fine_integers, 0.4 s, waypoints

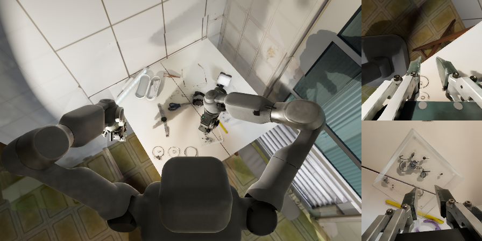R 435 -93 56, 0 0 -100, 43 90 0, 31. L 340 316 135, 0 0 -100, 100 -8 0, 26. Camera -39 25 1252, 39 2 -92, 3 -100 -1
43541,-9342,5615,-6939,-30586,-23,3105,34048,31636,13526,23104,21241,-10,2573

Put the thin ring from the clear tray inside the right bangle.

45411,-11836,5636,-6880,-30651,-86,3210,34046,31631,13519,23111,21240,-21,2628
